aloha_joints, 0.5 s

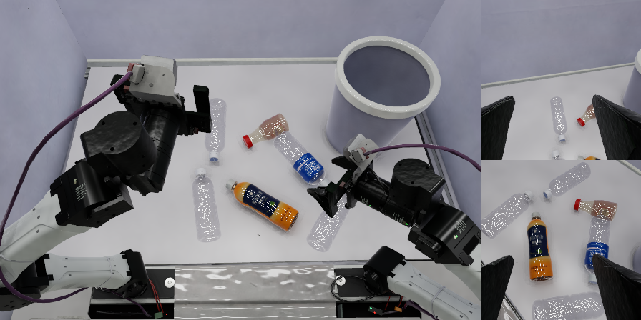R joints 41 31 49 -34 -7 -5, 166 -137 282, 65 71 -28, 75 -66 6, 86. L joints -67 60 86 -20 -57 7, 229 141 492, 98 -16 6, -16 -99 -2, 85. Camera -169 41 945, 49 -1 -87, -1 -100 0
[-1.169, 1.041, 1.505, -0.357, -0.991, 0.114, 0.98, 0.709, 0.537, 0.862, -0.588, -0.122, -0.088, 0.99]

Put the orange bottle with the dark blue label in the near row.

[-1.169, 1.041, 1.505, -0.357, -0.991, 0.114, 1.00, 0.911, 1.167, 0.931, -0.428, -0.052, -0.064, 1.00]
